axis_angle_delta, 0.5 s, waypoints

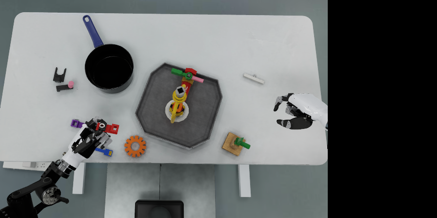R 377 -337 158, -16 74 -66, 99 16 -5, 27, tips -54 114 196, -55 177 187, -64 128 153, -84 130 144, -104 131 134. L 334 175 160, 37 -53 76, 87 -7 -48, 25, tips 38 126 192, 44 180 195, 56 131 159, 76 135 150, 96 137 141. Camera 181 -6 993, 24 0 -97, 2 -100 0

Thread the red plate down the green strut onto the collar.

right position: -6.2 11.5 2.1; rotation: 0.66 0.72 -0.22 9.2; gripper: 3.7; thumb: 0.0 -0.2 0.0; index: 0.0 0.1 0.0
left gripper: 0.0; thumb: 0.0 0.0 0.0
